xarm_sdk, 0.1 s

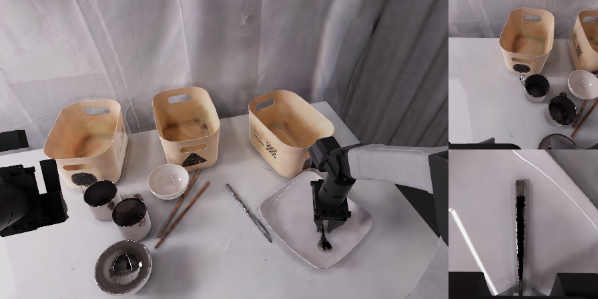R 277 -284 23, 13 -8 -99, -38 -92 3, 22. L 337 295 249, 76 -1 -65, -1 -100 0, 74. Camera -24 63 703, 67 -19 -72, -27 -96 0
right.set_servo_cartesian([277.4, -283.7, 22.8, 178.2, -8.5, -22.3])
right.set_gripper_position(258)
left.set_servo_cartesian([337.4, 295.2, 248.9, 180.0, -49.2, -0.5])
left.set_gripper_position(845)

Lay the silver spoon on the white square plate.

right.set_servo_cartesian([281.6, -280.6, 24.2, 180.0, -9.0, -21.5])
right.set_gripper_position(227)
left.set_servo_cartesian([337.4, 295.2, 248.8, 180.0, -49.2, -0.5])
